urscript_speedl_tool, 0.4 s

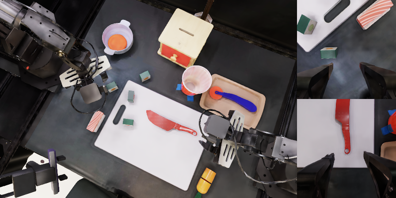R 175 610 36, -49 85 21, 38 -1 93, 52. L -181 638 204, 8 99 -15, -90 1 -43, 48. Camera 717, 0 97 23, 100 0 0

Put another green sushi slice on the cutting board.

speedl(in_tool([0.000, 0.000, 0.000, 0.00, 0.00, 0.00]), a=5) # right
rq_move(1) # right
speedl(in_tool([0.025, -0.086, 0.019, 0.00, 0.00, 0.00]), a=5) # left
rq_move(19) # left
